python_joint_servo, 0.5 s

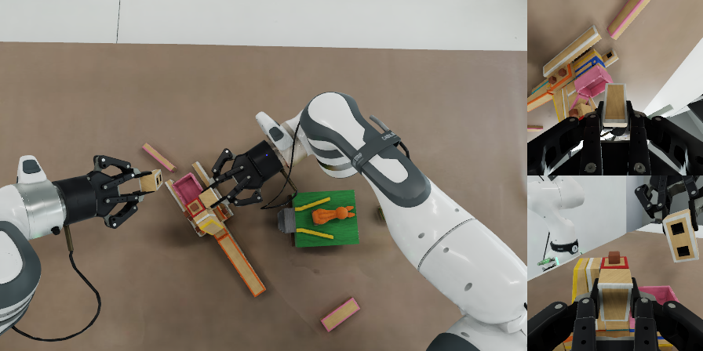R joints 7 50 21 -78 66 93 -122, 512 96 144, -57 82 -8, 82 57 -4, 32. L joints -19 -11 5 -137 -60 139 -54, 537 221 190, 31 -64 -70, 94 9 34, 32. Camera 452 1 864, 15 -2 -99, 0 -100 2
right.servo_j([0.120, 0.866, 0.374, -1.359, 1.145, 1.617, -2.130])
right.gripper.move(0.032)
left.servo_j([-0.325, -0.192, 0.096, -2.383, -1.051, 2.417, -0.944])
left.gripper.move(0.032)

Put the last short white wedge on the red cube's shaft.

right.gripper.move(0.000)
left.servo_j([-0.345, -0.362, -0.026, -2.605, -1.185, 2.579, -1.347])
left.gripper.move(0.000)
